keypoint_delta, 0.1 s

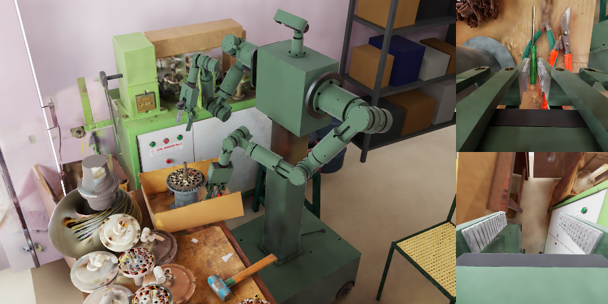R -220 1175 1933, -23 96 -15, -57 0 82, 85. L -70 1338 1604, -22 96 20, 93 14 33, 15. Camera 1374, 0 56 83, 100 0 0

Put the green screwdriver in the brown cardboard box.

L501500501509502502487498494
